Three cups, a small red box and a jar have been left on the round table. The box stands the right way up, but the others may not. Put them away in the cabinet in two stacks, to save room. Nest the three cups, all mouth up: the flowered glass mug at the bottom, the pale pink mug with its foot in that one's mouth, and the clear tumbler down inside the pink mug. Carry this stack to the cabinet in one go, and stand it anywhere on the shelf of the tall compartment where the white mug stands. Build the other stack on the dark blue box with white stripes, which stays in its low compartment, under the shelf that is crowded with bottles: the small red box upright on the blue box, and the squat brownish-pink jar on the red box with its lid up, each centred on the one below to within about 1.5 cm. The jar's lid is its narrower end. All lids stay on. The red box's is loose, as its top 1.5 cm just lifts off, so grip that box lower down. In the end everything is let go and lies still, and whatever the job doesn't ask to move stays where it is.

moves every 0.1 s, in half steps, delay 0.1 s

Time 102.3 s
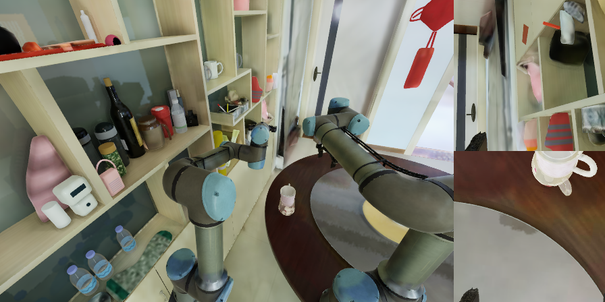C533 R613657449500600500472500596088 L543634503524534591404494528087

L536724496494542500500
L525714471496542500500
L517700449496540498500
L509682428497540497500
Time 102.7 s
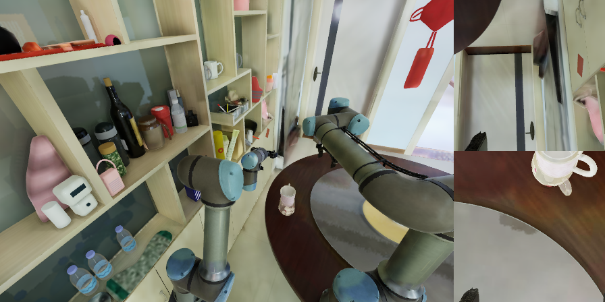C533 R613657449500600500472500596088 L548669500545536582413496550087

L503662410498540495500
L499640393500538494500
L495620383502536494500
L493598376502534494500
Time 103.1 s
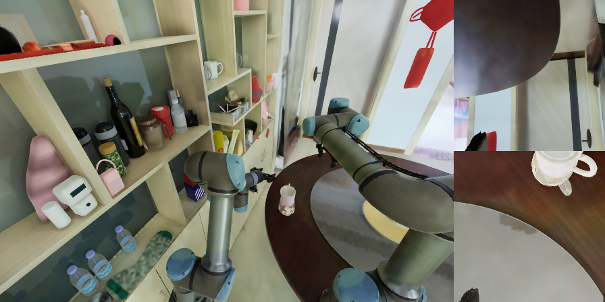C533 R613657449500600500472500596088 L549701480567534566431499572087

L492578375502534494500
L492560375503530493500
L491544381503528493500
L493530388503524493500
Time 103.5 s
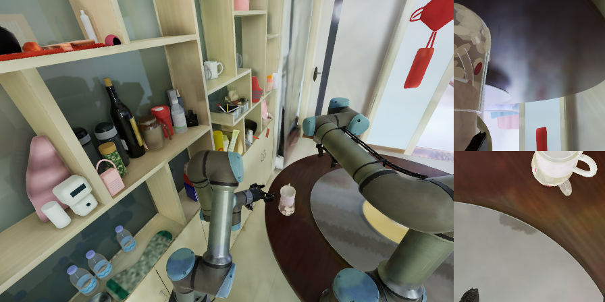C533 R613657449500600500472500596088 L548713457581530551446500584087

L492518399503522493500
L492512414503518493500
L494506432502514494500
L497502451502510496500
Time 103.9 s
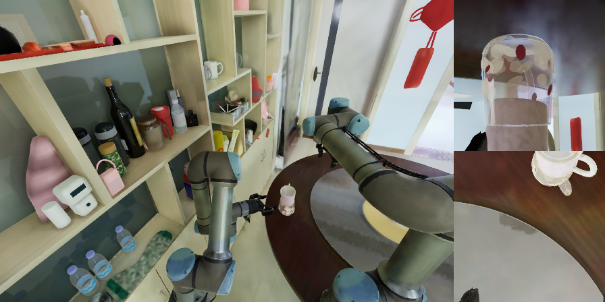C533 R613657449500600500472500596088 L547715441588525541457500590087

L498500469501506498500
L499502487
hold
hold
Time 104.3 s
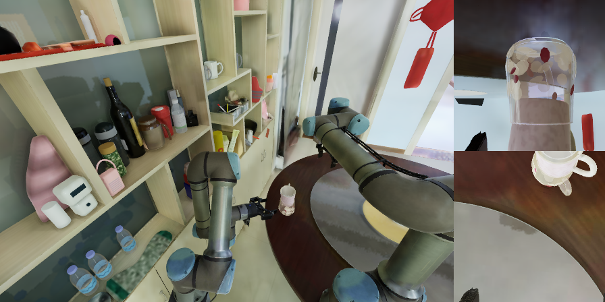C533 R613657449500600500472500596088 L546715437589524539460500592087

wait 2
L503502503
L506506507
L517508511
L525508513
L530508512
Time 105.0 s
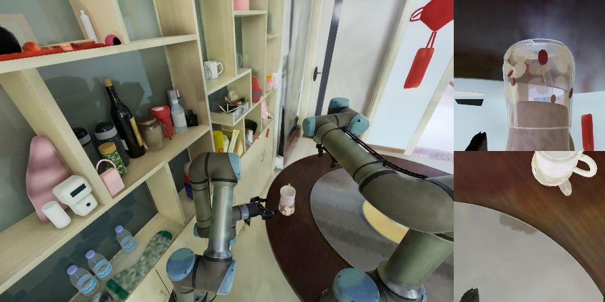C533 R613657449500600500472500596088 L549716438589524539460500592087

L530508511
L530510511
L530508512
L530510512
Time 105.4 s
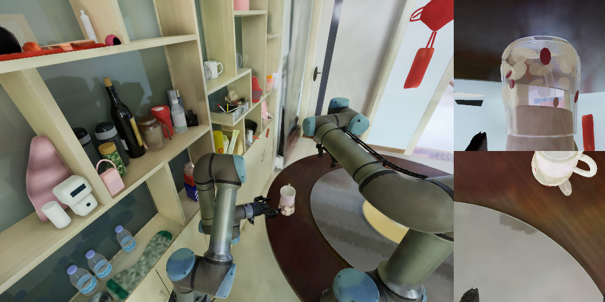C533 R613657449500600500472500596088 L554718441589524539460500592087

L530508512
L523506507
L520506509
L524508510
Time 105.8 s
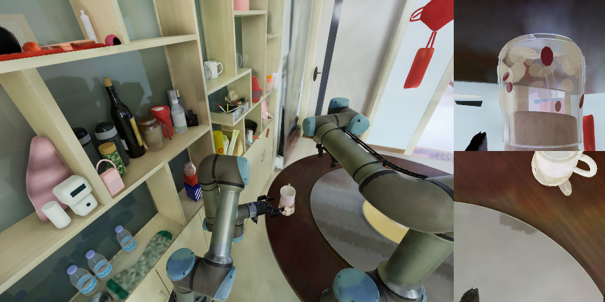C533 R613657449500600500472500596088 L558719442589524539460500592087

L530510512
L530508512
L530508512
L530508512
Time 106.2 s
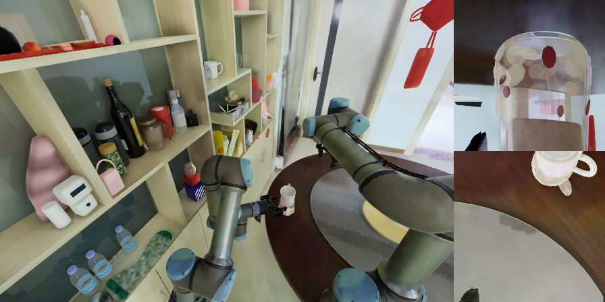C533 R613657449500600500472500596088 L564720445589524539460500592087

L530510511
L530510511
L520508509
L517506507
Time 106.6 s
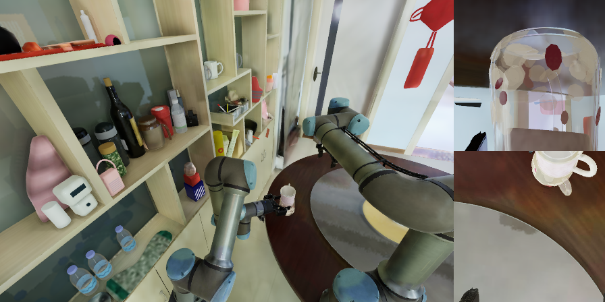C533 R613657449500600500472500596088 L569722447589524539460500592087

L517504507
L519504506
L515504506
L509504504
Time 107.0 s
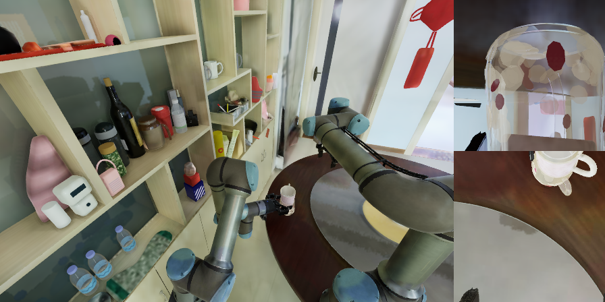C533 R613657449500600500472500596088 L571722448589524539460500592087

L509504504
L506502500
L504502500
L500500500500500500460
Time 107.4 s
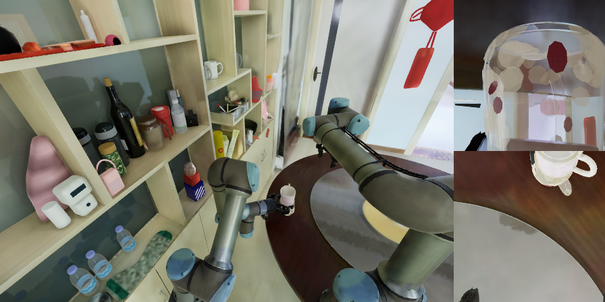C533 R613657449500600500472500596088 L573723449589524539460500592087

L500500500500500500460
L500500500500500500460
L500500500500500500460
L500490500500500500460
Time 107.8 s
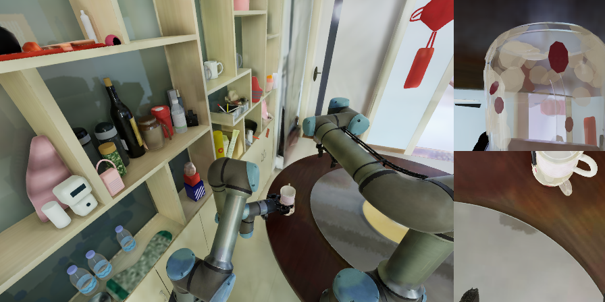C533 R613657449500600500472500596088 L573723449589524539460500592079

L500482500500500500460
L499456502
L498438504
L494410508500490500490
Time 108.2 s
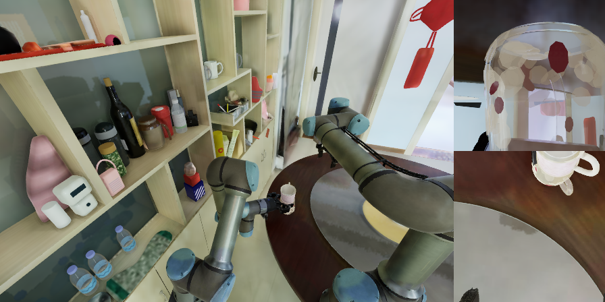C533 R613657449500600500472500596088 L573717449589524539460500591079

L491398511500478500490
L488380519502468501490
L484376522503466499490
L480370526503466499490
